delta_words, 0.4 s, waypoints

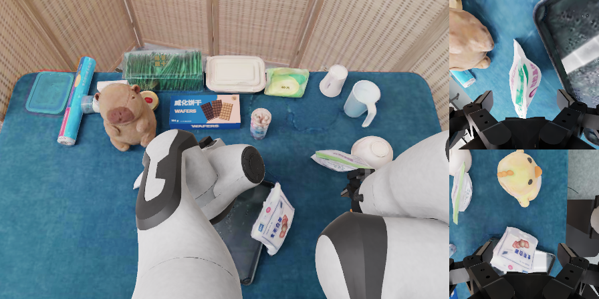R 233 575 85, 2 100 -1, -6 0 -100, 85. L -148 777 225, -62 77 15, 53 56 -64, 85. Camera 874, 1 93 36, 100 -1 0

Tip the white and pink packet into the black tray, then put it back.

L left 10 down 19 away 5 tipaway 1 cw 1 tipright 2 close 7
